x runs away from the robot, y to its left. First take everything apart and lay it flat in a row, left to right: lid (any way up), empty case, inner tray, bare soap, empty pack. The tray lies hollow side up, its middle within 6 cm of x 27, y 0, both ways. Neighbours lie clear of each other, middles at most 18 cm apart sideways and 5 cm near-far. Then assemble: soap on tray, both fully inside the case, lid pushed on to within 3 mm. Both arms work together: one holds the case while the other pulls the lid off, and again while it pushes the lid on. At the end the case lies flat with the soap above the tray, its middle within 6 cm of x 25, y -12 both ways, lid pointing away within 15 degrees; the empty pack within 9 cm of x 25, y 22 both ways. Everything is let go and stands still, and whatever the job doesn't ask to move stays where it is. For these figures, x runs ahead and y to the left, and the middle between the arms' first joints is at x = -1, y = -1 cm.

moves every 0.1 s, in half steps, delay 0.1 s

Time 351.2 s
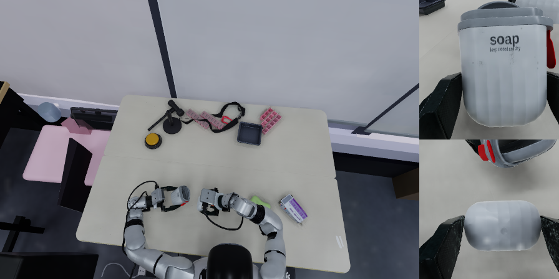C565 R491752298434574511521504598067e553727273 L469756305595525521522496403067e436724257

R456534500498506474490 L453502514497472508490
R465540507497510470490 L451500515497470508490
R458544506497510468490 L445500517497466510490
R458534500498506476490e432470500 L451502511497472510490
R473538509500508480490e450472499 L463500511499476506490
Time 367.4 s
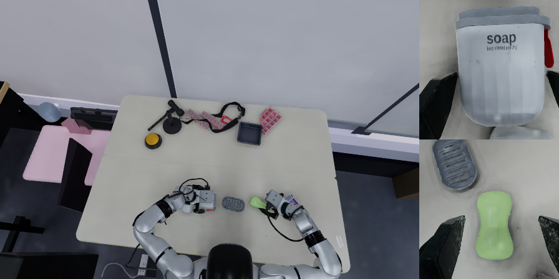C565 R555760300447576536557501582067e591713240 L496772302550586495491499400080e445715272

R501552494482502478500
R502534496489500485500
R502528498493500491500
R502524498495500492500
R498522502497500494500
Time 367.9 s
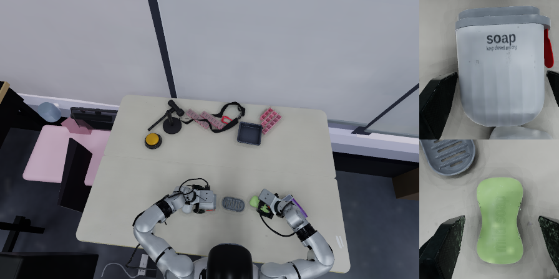C565 R554768299456586528557502582067e589717246 L496773302550586495491499400080e445715272

R498520502497500494500
R498516502
R498516500499498494500
R498516502
R498512502
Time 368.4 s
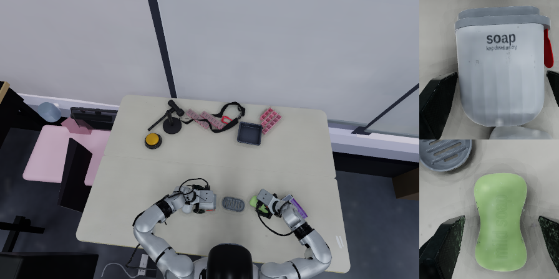C565 R554772299459587526558502582067e588719248 L496773302550586495491499400080e445715272

R498506502
hold
R496502502
R496502502
R496502502
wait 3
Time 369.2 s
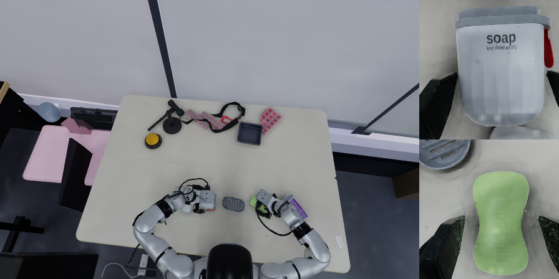C565 R554773299460588526557502582067e587719248 L496773302550586495491499400080e445715272

hold
hold
hold
R500500498498500500460
R500500500498500500460
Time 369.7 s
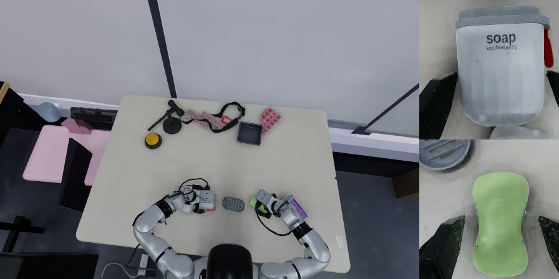C565 R554773300460588527557501582053e587719248 L496773302550586495491499400080e445715272

R500500498498500500460
R502502498498502500463
R502500498500502500463
R502500498500500500463
hold
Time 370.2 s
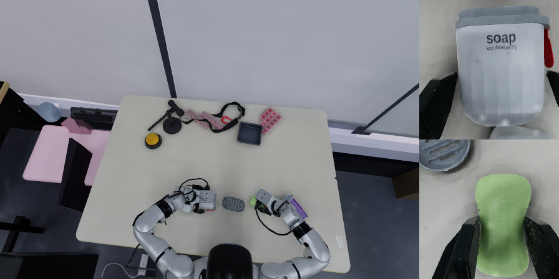C565 R554773300460588527557501582038e587719248 L496773302550586495491499400080e445715272

hold
hold
hold
R496478498
R490456499498498500490
R460458500498486500490
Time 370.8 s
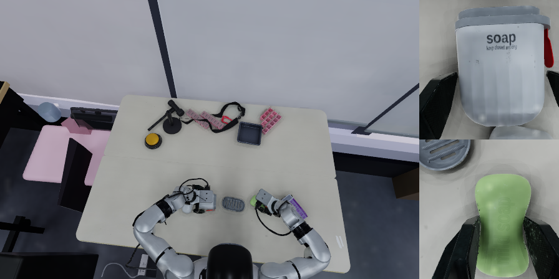C565 R554770300461588527557500582038e587719250 L496773302550586495491499400080e445715272

R432474500498476502490
R427492497498476500490
R429500496498474498490 L500500500500500500460
R434500500500476498490 L500500500500500500460
R436500500500476498490 L500500500500500500460
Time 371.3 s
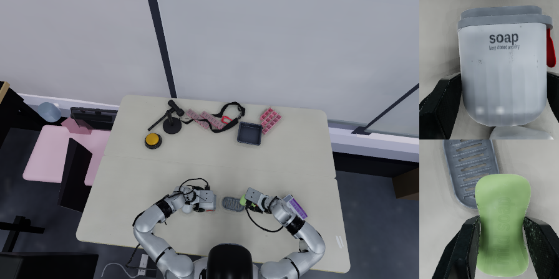C565 R538766300455587519541501591038e583719256 L496773302550586495491499400067e445715272

R458502498498484498490 L500500500500500500460
R466500499498486498490 L500500500500500500460
R470500501500488498490 L500500500500500500460
R468498503500488500490
R474500502500490500490
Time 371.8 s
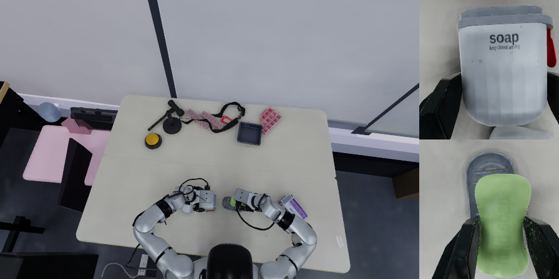C565 R531766300454588514531501595038e579720262 L496773302550586495491499400067e445715272

R478498502500492500490
R482498502502494500490
R482496502502494500490
R482496504502494500490
R480496504502492500490
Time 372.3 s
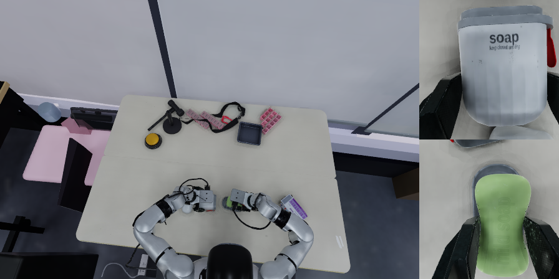C565 R527767300454588511527502596038e577720264 L496773302550586495491499400067e445715272

R484496503
R488496503
R492496503
R494496503
R494496503
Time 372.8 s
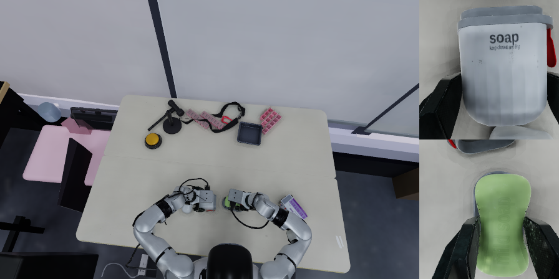C565 R525767300454588511525501597038e576720265 L496773302550586495491499400067e445715272

R494496503
R494496503
R494496503
R494496503
R498496500
R498498500
hold
R498508500
R498514500
R498518500
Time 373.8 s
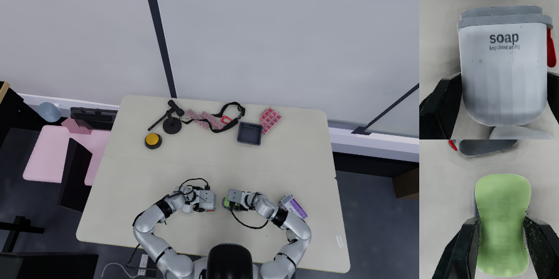C565 R525767300453588510524501597038e575720265 L495773302550586495491499400067e445715272

R498520498498502500490
R498518498
R498518498
R500518498
R500514498
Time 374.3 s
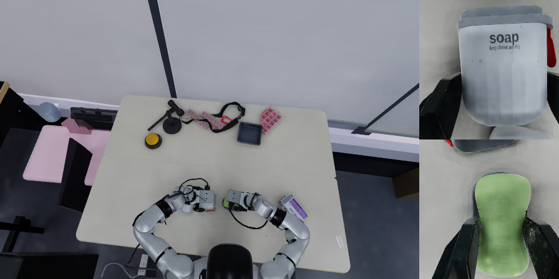C565 R524770300453588510524502597038e575722265 L495773302550586495491499400067e445715272

R500508498
R500504498
R500504498500500500514
R500504498500500500506
R500504498
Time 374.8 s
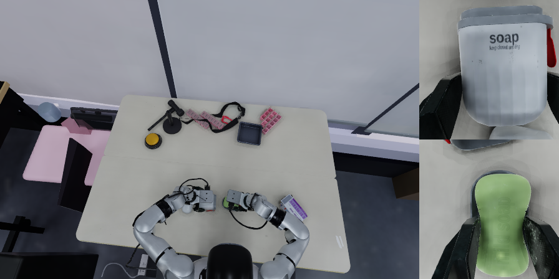C565 R524771300454588511524501597042e575722265 L495773302550586495491499400067e445715272

R500504496
R500504496
R500504496
R499504494
R499504494
R500504496
R500504496
R500504496
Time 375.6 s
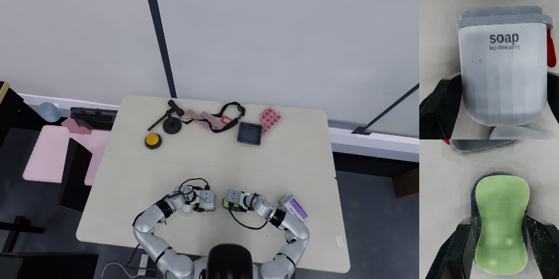C565 R524771300454588511524501597044e575723264 L495773302550586495491499400067e445715272

R502504496
R502504496
R502504496
R502504496
R502504496
R502504496
R500504496
R500504496
R500502496
R500502496
R500502496
R500502496
R500502496
R500502496
R500502496
R500502498
hold
R500496498
R500488498
R508490497503500516527
R514494499507500530527
R518500498512500541515
R510496501514498543500
R507492507513498529500
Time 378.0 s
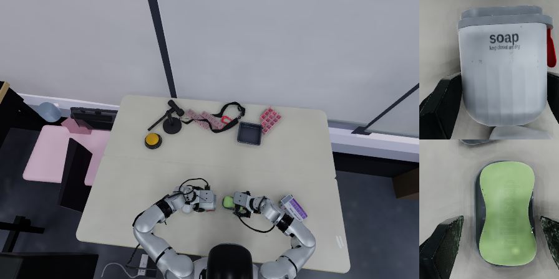C565 R527772299440579513526503597069e580725258 L495773302550586495491499400067e445715272

R503492510510498519500
R507500505507498513500
R510506501505500512500
R508508501503500506500
R506510501
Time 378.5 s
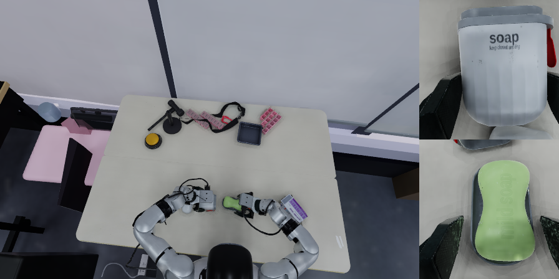C565 R528772299430569517525502597069e582727253 L495773302550586495491499400067e445715272

R506514499
R502510498
R502506496
R500504496500500500460
R500502496500500500460
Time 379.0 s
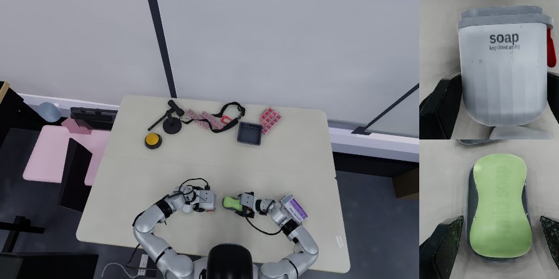C565 R529774300430569517525501597056e582728253 L495773302550586495491499400067e445715272

R500502498500500500460
R500502496498498500460
R502502496498498500460
R502502498500500500460
hold
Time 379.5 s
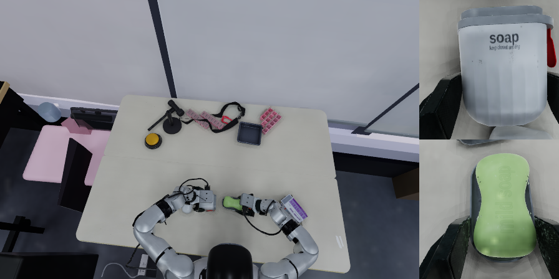C565 R529774299429569517525501597055e582728252 L495773302550586495491499400067e445715272

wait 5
R500496498
R500490500
R500488500498498500490
R492488505500490502490
R487488509500482502490
